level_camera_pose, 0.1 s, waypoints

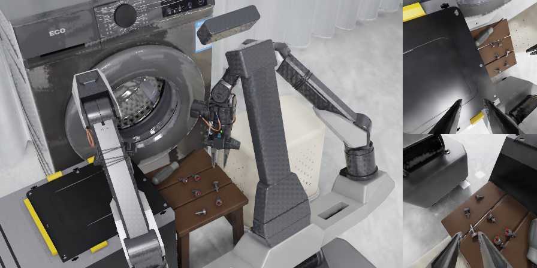R 56 1100 1066, -6 93 -35, -98 1 19, 21. L -214 1000 929, 28 95 -11, 96 -27 13, 28. Camera 1467, 0 67 74, 100 0 0
R514775517494593465402501519021 L447750482528595489596473513028

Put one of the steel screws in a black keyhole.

R514784513502593463400501496019 L449747483537593491585471543028
